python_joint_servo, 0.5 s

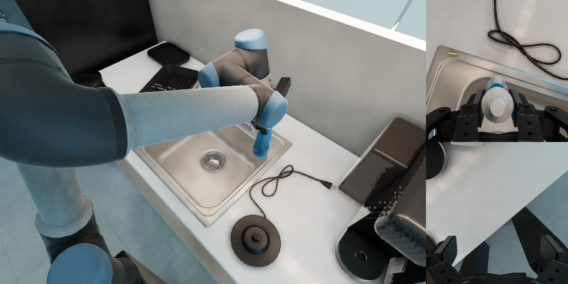R joints -204 -117 113 -87 -91 17, 327 -253 304, -1 -1 -100, -66 -75 1, 85. L joints -187 -73 95 -120 -106 63, 621 236 180, 9 -30 -95, -95 -32 1, 25. Camera 150 -7 746, 43 45 -79, 71 -70 -1
right.servo_j([-3.558, -2.039, 1.978, -1.511, -1.582, 0.300])
right.gripper.move(0.085)
left.servo_j([-3.267, -1.268, 1.666, -2.099, -1.857, 1.100])
left.gripper.move(0.025)

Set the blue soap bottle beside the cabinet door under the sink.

left.servo_j([-3.237, -1.652, 2.110, -2.233, -1.810, 0.845])
left.gripper.move(0.000)
